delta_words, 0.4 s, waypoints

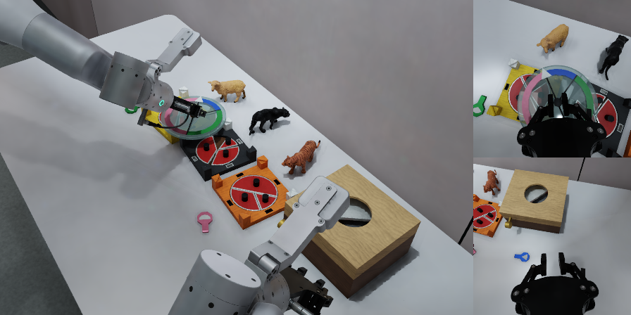R 93 565 340, 46 71 54, 76 0 -65, 21. L -94 647 800, 35 71 61, 87 0 -50, 14. Camera 717, 0 70 71, 100 0 0

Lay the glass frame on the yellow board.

R open 1 L left 24 down 2 away 30 ccw 2 close 14
